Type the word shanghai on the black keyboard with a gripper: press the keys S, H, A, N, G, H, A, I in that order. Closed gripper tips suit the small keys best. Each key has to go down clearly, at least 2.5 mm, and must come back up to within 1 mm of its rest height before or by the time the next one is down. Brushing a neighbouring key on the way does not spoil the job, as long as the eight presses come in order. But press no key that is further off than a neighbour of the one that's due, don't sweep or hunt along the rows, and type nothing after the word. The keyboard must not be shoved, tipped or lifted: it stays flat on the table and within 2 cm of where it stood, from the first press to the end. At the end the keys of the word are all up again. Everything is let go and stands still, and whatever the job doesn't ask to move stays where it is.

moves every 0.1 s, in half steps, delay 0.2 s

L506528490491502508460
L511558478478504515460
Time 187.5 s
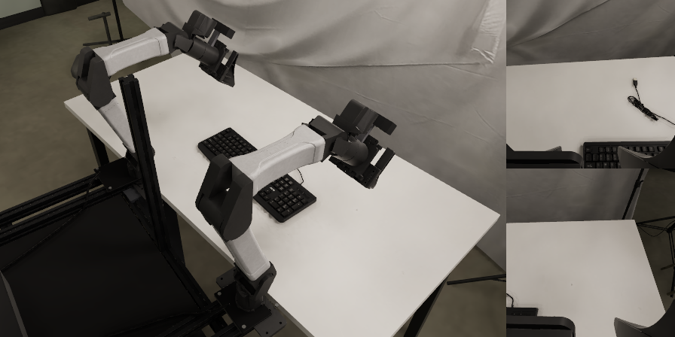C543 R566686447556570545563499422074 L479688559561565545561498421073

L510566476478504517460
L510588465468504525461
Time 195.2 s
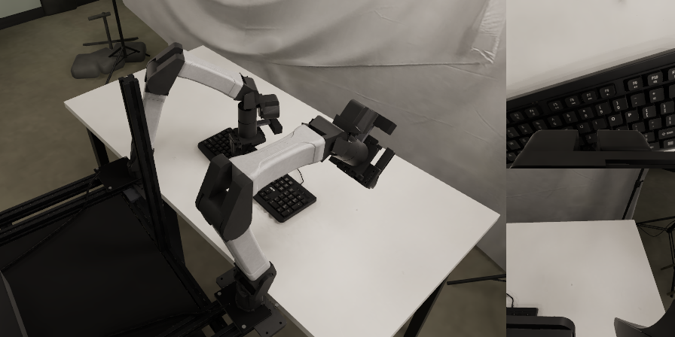C543 R566686447556570545563499422074 L484736521500600500536500407000

L491540542494484510500
L493534513493494508500
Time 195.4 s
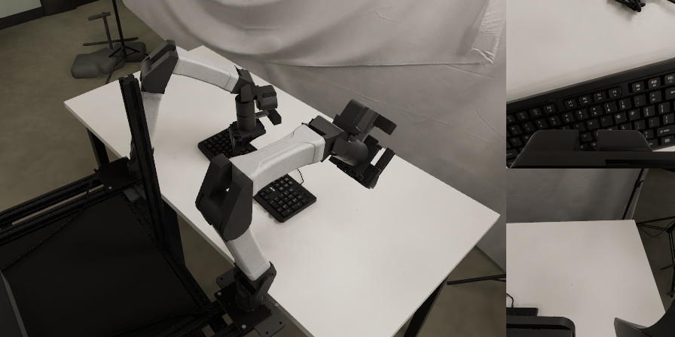C543 R566686447556570545563499422074 L485735525503600501542500409000

L498524501496498505500
L511476503501498486500
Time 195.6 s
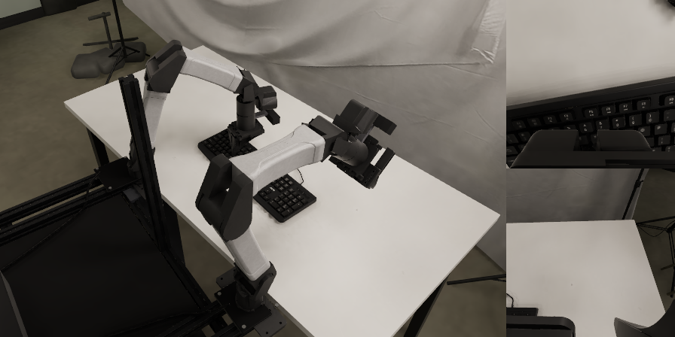C543 R566686447556570545563499422074 L483738529498600500546501411000

L520434507506500469500
L527460491503504477500
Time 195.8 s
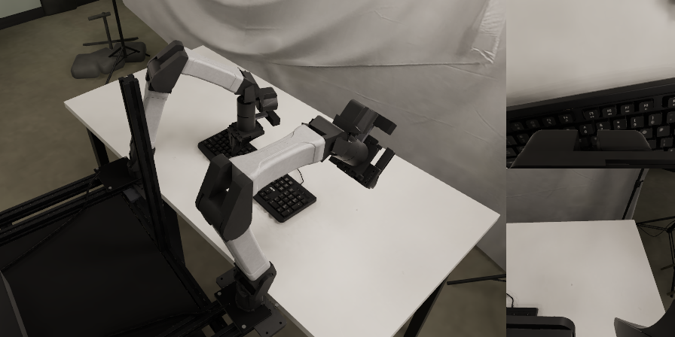C543 R566686447556570545563499422074 L483738529497600499546501411000

L532494475500510491500
L524526473497510502500
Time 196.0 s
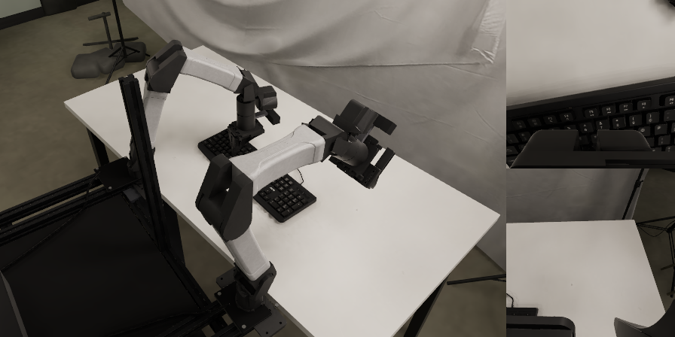C543 R566686447556570545563499422074 L484736529501600500546500411000

L514538476495508507500
L503534489495504507500
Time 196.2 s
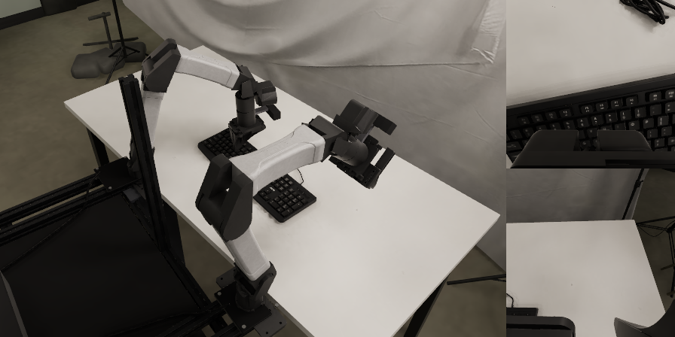C543 R566686447556570545563499422074 L486735527503600501544500410000

L502526499496500505500
L513476502501500486500
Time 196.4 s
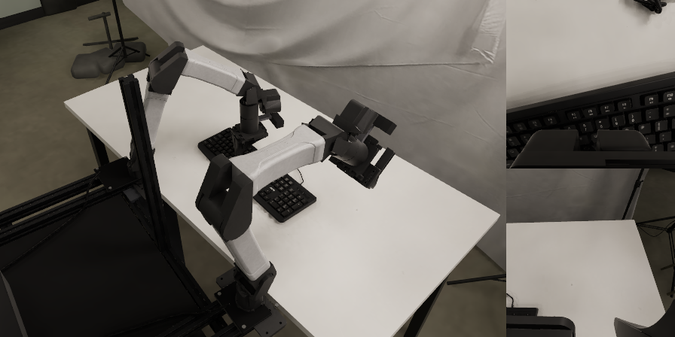C543 R566686447556570545563499422074 L486738525499600500542500409000

L523432503506500469500
L490438543505484472500
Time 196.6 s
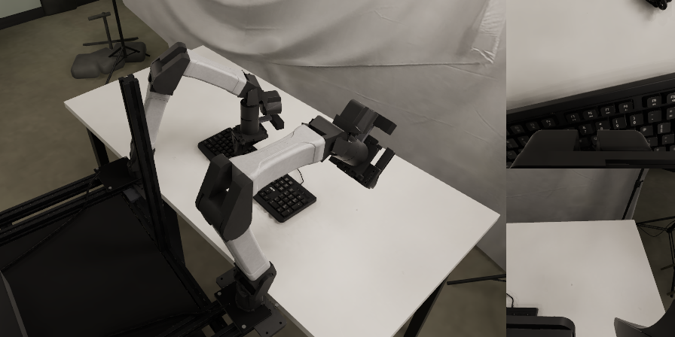C543 R566686447556570545563499422074 L486738525498600500541501409000

L456452580504466479500
L416504603496452500500
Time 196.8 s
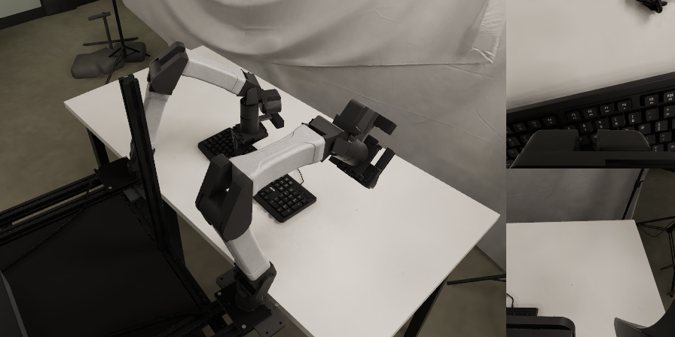C543 R566686447556570545563499422074 L486736526501600501542500409000

L391552605489446518500
L419558564487464519500
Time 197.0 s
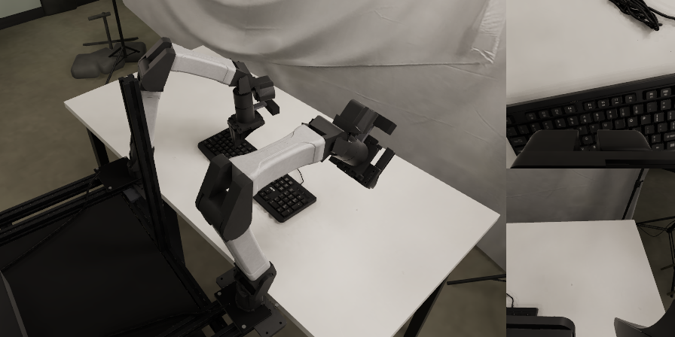C543 R566686447556570545563499422074 L483731532507600503550499413000

L453552527487480514500
L482540501491494508500
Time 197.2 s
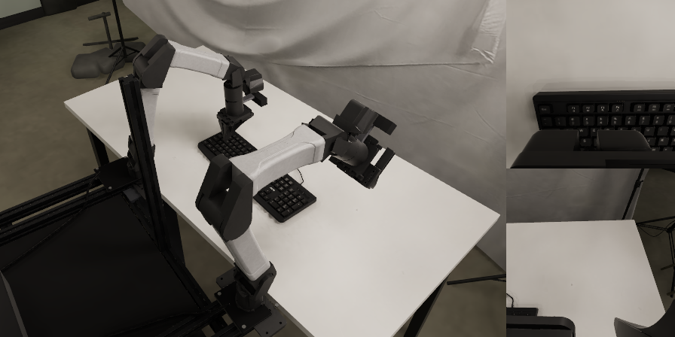C543 R566686447556570545563499422074 L474734541501600501563500423000

L490534494492498507500
L502484499503500489500
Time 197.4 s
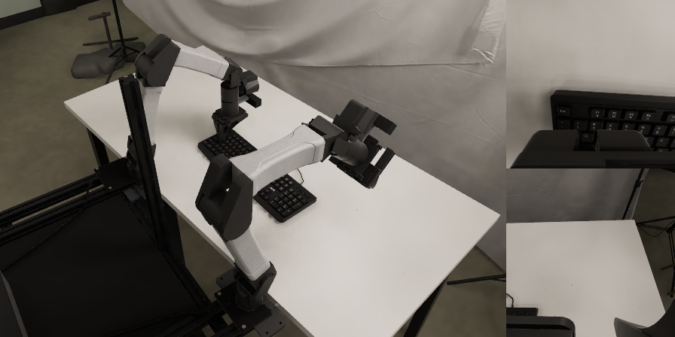C543 R566686447556570545563499422074 L471737543496600498567501426000

L511440508514500472500
L549438486515514469500
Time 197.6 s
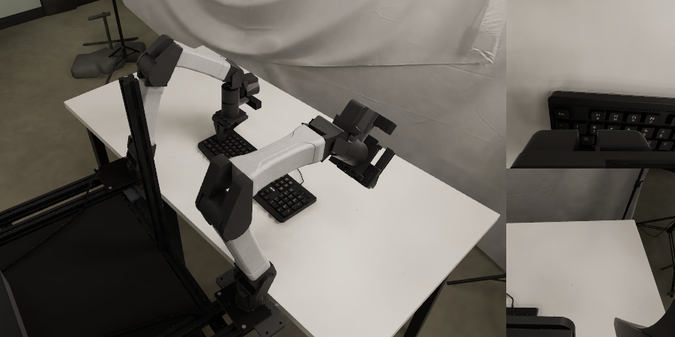C543 R566686447556570545563499422074 L471738543495600497567501426000

L589444466513526470500
L612472437508538477500
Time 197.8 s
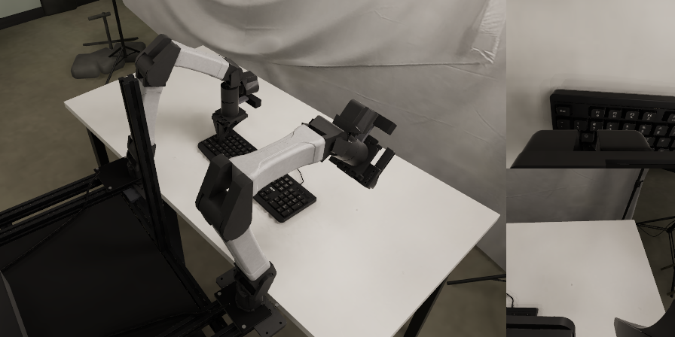C543 R566686447556570545563499422074 L471735543499600500567501426000

L617490423505542484500
L599528410498540497500
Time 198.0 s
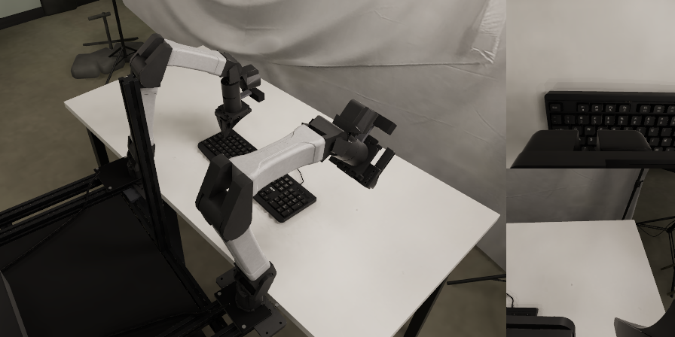C543 R566686447556570545563499422074 L478731540506600504561499421000

L589556406494538506500
L558556433495526507500
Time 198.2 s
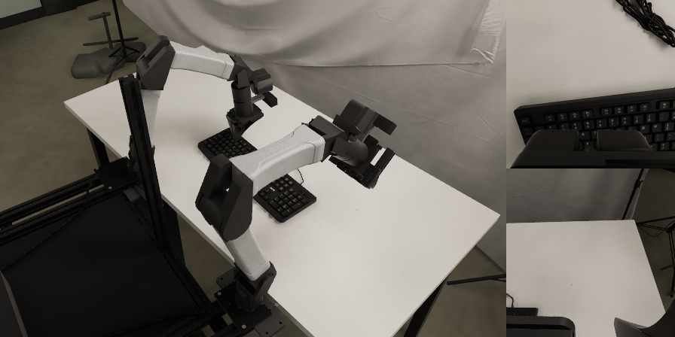C543 R566686447556570545563499422074 L487730533509600504550499413000

L530544460494516506500
L512526489497504502500
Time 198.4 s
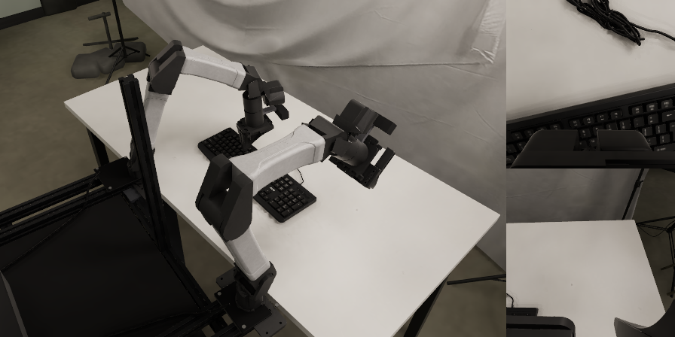C543 R566686447556570545563499422074 L493735526505600502540499408000

L510520501497500499500
L521458504500500479500
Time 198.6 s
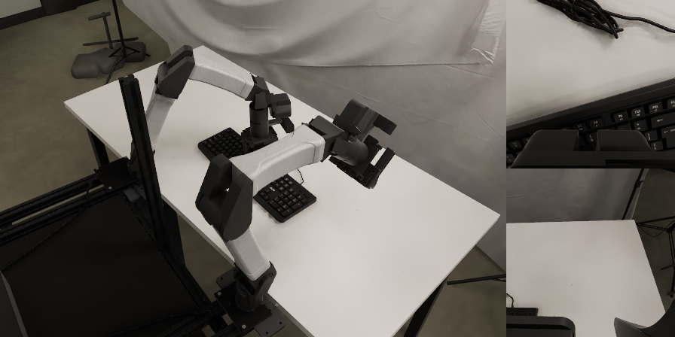C543 R566686447556570545563499422074 L494738522502600501535500406000

L531398506504500459500
L501350502507500443540
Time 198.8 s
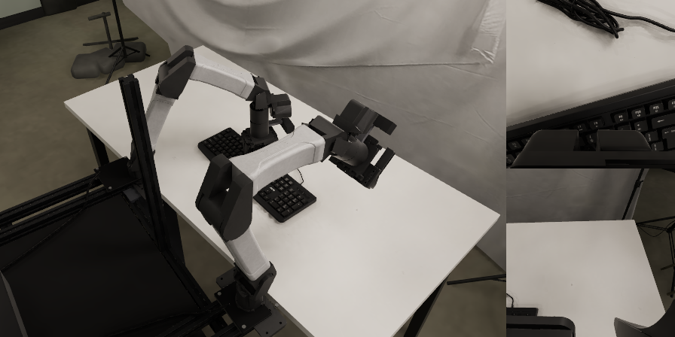C543 R566686447556570545563499422074 L494738522501600501535500406000

L469312494509500431540
L462362494507500448540
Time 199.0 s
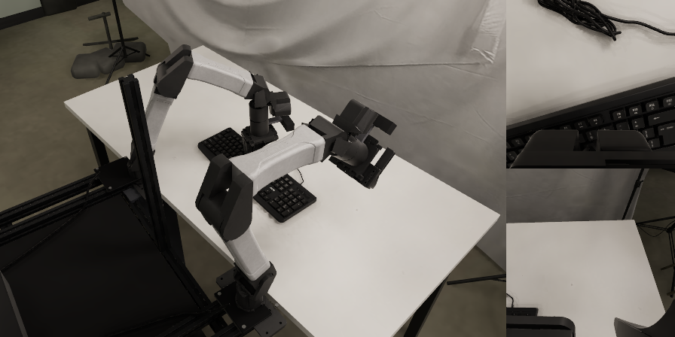C543 R566686447556570545563499422074 L495734522507600502535499406004

L479434496502500471540
L496500500497500495527
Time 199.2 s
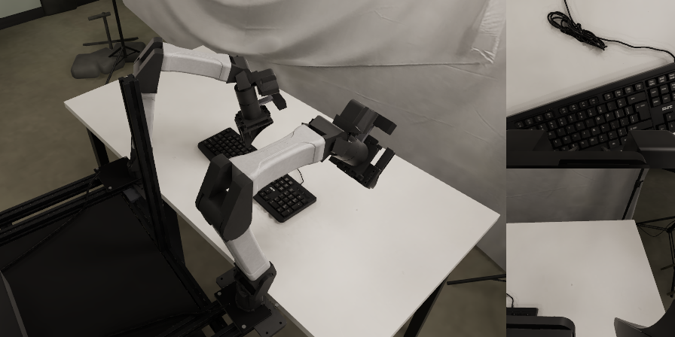C543 R566686447556570545563499422074 L492717522526596505535496406038

L498526501496500505516
L498520501
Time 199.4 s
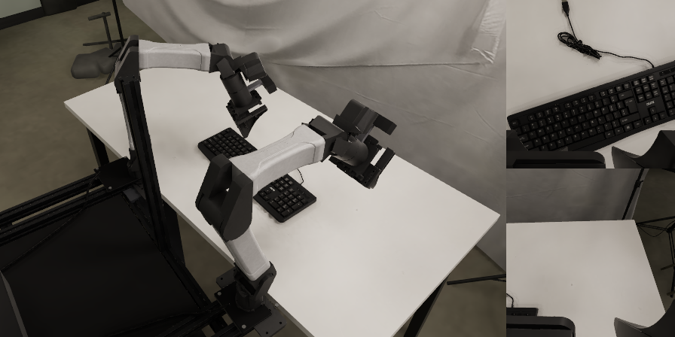C543 R566686447556570545563499422074 L491710521534594507534494406066

L498514501
L501510502
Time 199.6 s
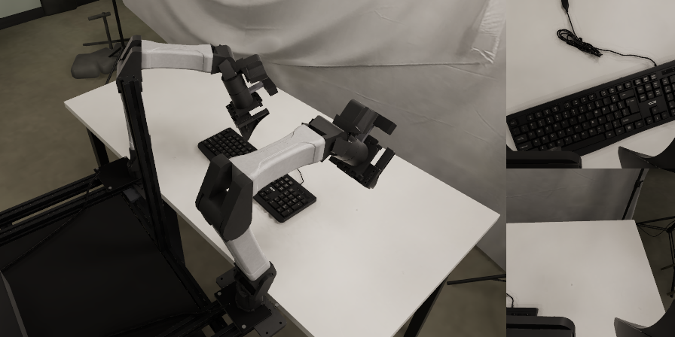C543 R566686447556570545563499422074 L491712521533594507534495406074

L505504502
L508502502
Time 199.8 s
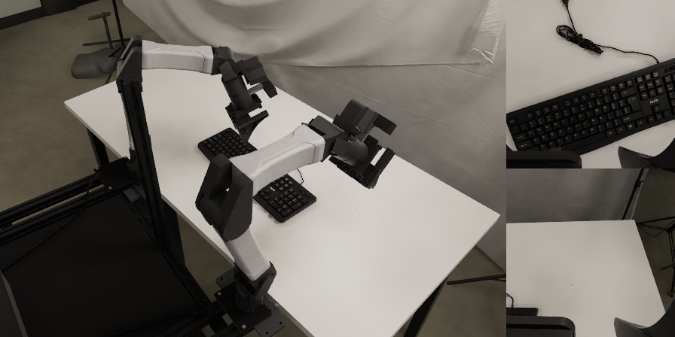C543 R566686447556570545563499422074 L490713521531595506535495406074

L507500501
L506500499
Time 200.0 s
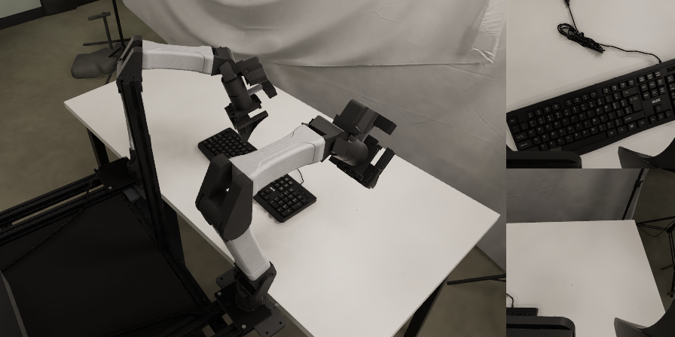C543 R566686447556570545563499422074 L490713522531595507535495406074

hold
hold
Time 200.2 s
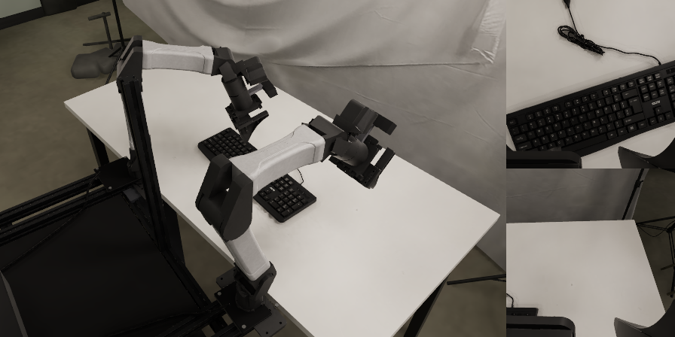C543 R566686447556570545563499422074 L491714522532595507535495407074

hold
hold
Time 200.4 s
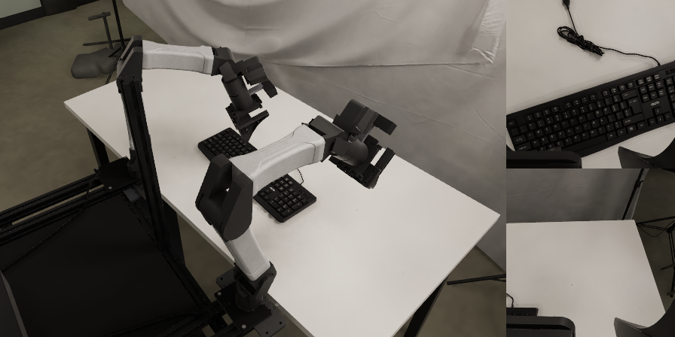C543 R566686447556570545563499422074 L491714522532594506535494407074

hold
hold
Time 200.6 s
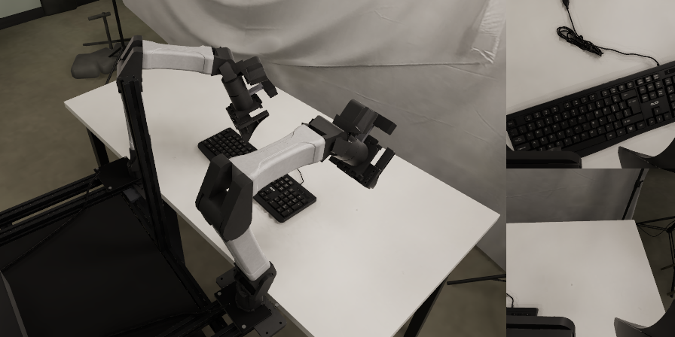C543 R566686447556570545563499422074 L491714522533594506535494407074

hold
hold
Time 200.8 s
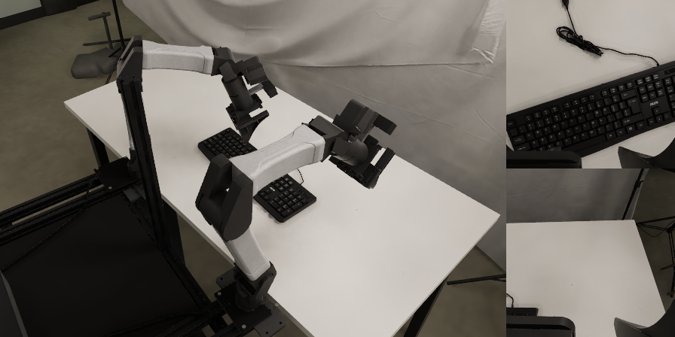C543 R566686447556570545563499422074 L491714522533594506535494407074

hold
hold
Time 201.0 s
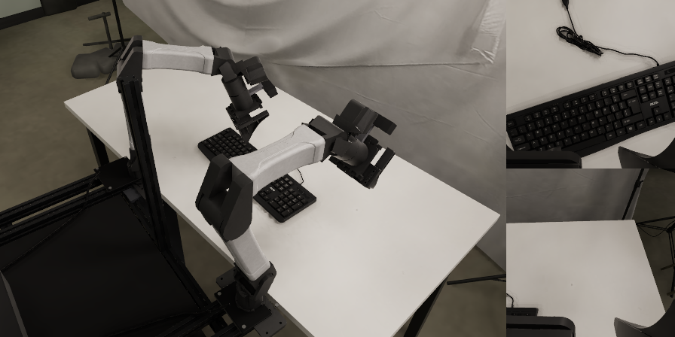C543 R566686447556570545563499422074 L491714522533594506535494407074

hold
hold
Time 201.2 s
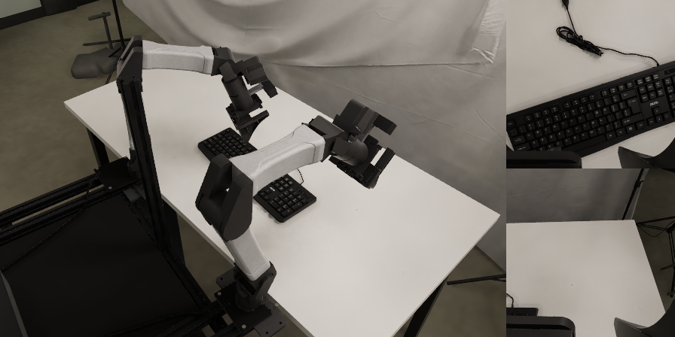C543 R566686447556570545563499422074 L491714522533594506535494407074

hold
hold
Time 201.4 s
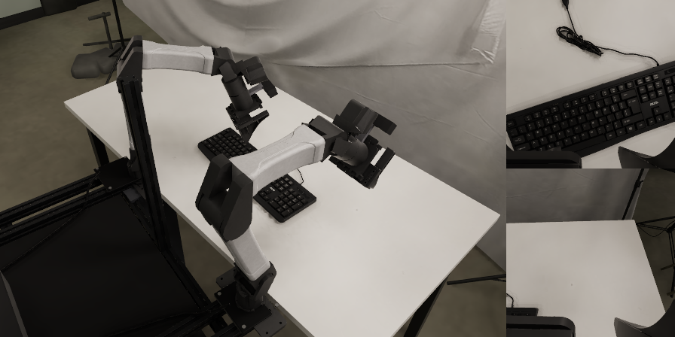C543 R566686447556570545563499422074 L491714522533594506535494407074

hold
hold
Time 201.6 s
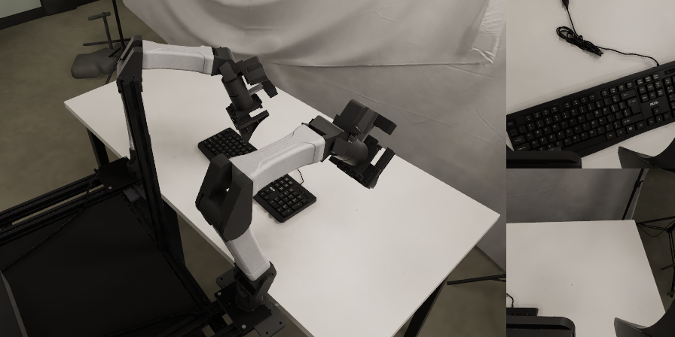C543 R566686447556570545563499422074 L491714522533594506535494407074

done
